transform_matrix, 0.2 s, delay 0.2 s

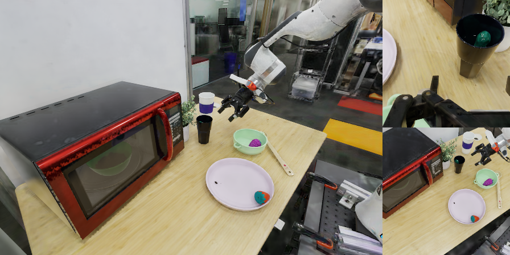R 600 -136 131, 38 68 -63, 87 -49 0, 85. Camera 273 581 554, 50 -69 -53, -81 -58 0
matrix: 0.308 0.873 0.379 0.600 0.545 -0.488 0.682 -0.136 0.780 -0.003 -0.626 0.131; gripper: 0.085

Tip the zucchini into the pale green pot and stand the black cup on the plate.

matrix: 0.254 0.864 0.435 0.622 0.439 -0.504 0.744 -0.131 0.862 0.003 -0.507 0.139
